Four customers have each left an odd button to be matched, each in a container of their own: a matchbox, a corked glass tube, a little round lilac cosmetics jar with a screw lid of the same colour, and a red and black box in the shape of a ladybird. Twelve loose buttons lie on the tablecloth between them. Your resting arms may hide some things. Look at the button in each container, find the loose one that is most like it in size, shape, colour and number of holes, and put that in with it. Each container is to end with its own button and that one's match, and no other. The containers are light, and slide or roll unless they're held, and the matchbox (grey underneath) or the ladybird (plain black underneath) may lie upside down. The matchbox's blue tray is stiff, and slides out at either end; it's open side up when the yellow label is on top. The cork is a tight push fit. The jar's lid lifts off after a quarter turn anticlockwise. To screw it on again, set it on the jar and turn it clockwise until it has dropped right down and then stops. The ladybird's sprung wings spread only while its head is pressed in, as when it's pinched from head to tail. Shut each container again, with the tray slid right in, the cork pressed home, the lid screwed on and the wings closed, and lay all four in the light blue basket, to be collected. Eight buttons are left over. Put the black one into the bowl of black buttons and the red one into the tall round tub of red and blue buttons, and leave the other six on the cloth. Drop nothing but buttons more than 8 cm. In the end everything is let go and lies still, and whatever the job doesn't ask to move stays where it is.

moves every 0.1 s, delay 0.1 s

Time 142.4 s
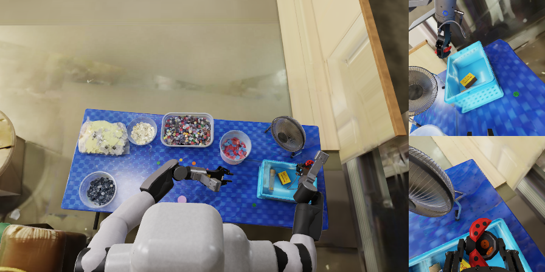C570 R623813327539577550579500439053e575742219 L534813317586550502477543413024e430743261

R501512489496519505490e485509513
R497511489496516504490e487507512
R494510490497512504490e489505509
R494508493497509504490e491504507
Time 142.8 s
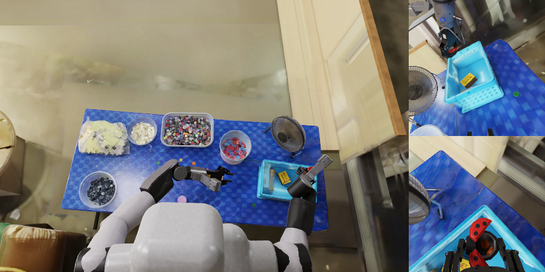C570 R623817322544582536563500422053e570745224 L534813317586550502477543413024e430743261

R496505495498506502490e494503505
R497502499e497501502
R498502499
R498501500
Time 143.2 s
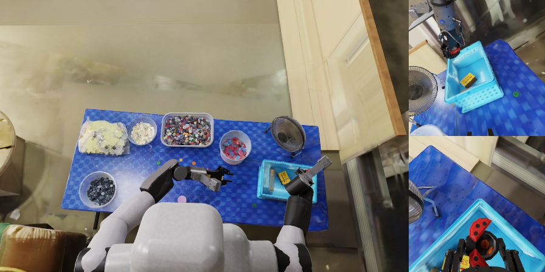C570 R623818321545584532559500419053e569746225 L534813317586550502477543413024e430743261

R498501500
R498501500
R498501500
R498501500
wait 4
R500515500
R500530500
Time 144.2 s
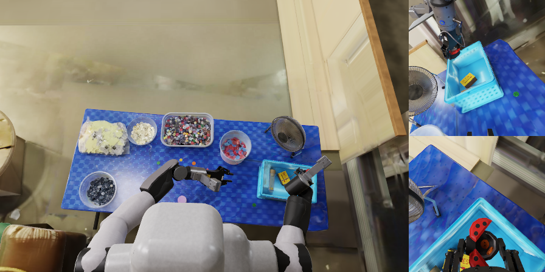C570 R622821321544583532558501419053e568746226 L534813317586550502477543413024e430743261

R500527498
R501526499
R502528501
R501526500
